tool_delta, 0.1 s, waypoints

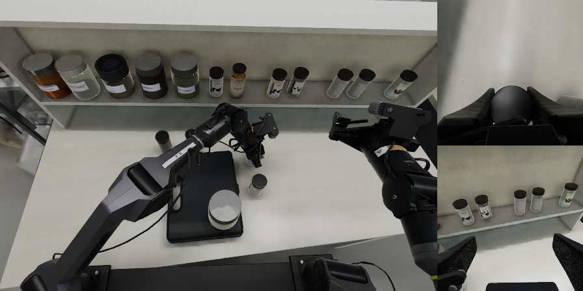R 336 388 303, 17 40 90, 98 1 -19, 99. L 148 619 356, 46 88 8, 19 -1 -98, 42. Camera 694, 3 86 52, 100 -3 0

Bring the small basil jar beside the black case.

R500500500500499500501 L502501510501503500458
